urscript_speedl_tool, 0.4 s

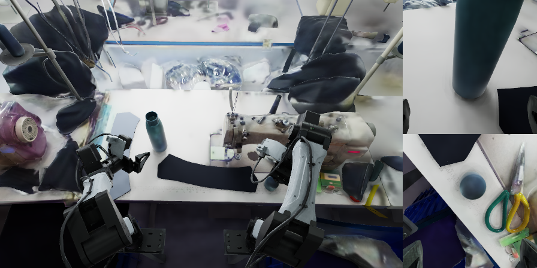R 267 728 316, 2 100 8, 55 -8 83, 79. L -239 805 433, 53 41 75, 84 -14 -52, 98. Camera 915, 0 85 53, 100 0 0

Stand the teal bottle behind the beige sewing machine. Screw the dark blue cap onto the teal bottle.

speedl(in_tool([-0.006, 0.008, 0.103, 0.13, -0.03, -0.62]), a=5) # right
rq_move(52) # right
speedl(in_tool([-0.053, -0.004, 0.036, -0.18, 0.26, 0.12]), a=5) # left
rq_move(0) # left
